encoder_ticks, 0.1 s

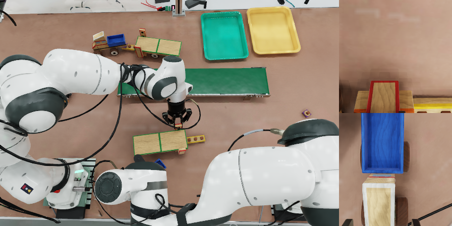R joints 91 33 3 -89 -2 122 145, -42 172 180, 0 0 -100, -77 -64 0, 54. L joints -33 32 -25 -110 -17 125 -55, 223 3 83, -49 -5 -87, 16 -99 -3, 31. Camera -22 4 1024, 31 4 -95, 1 -100 -4
3082,2422,2078,1032,2020,3439,3699,54,1669,2414,1760,796,1859,3473,1426,31

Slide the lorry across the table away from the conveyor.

3082,2422,2078,1032,2020,3439,3699,54,1667,2415,1758,798,1856,3471,1425,0
